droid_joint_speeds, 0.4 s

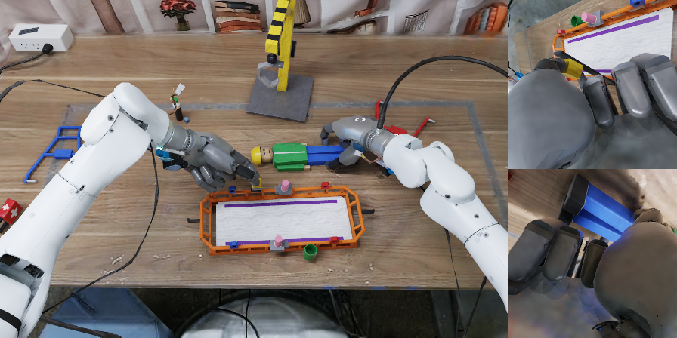R joints -39 -37 -30 -88 -41 0 27, 596 -150 12, -1 26 -96, -100 -2 0, 41, tips -37 -144 229, -34 -195 230, -10 -145 132, 11 -149 125, 27 -153 115. L joints 26 36 34 -105 4 59 -67, 453 24 145, -55 -76 -34, 50 3 -87, 22, tips -27 150 233, -27 180 234, -4 146 139, 19 148 135, 33 153 123. Camera 38 34 879, 52 -1 -86, -2 -100 0

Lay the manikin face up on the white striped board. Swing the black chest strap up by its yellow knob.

[0.00, 0.00, 0.00, 0.00, 0.00, 0.00, 0.00, 1.00, 0.000, 0.000, 0.000, 0.000, 0.000, 0.000, 0.000, 0.000, 0.000, 0.000, 0.000, 0.000, 0.000, 0.000, 0.000, -0.28, -0.01, 0.22, 0.32, -0.19, 0.01, -0.06, 1.00, 0.000, 0.000, 0.000, 0.000, 0.000, 0.000, 0.000, 0.000, 0.000, 0.000, 0.000, 0.000, 0.000, 0.000, 0.000]
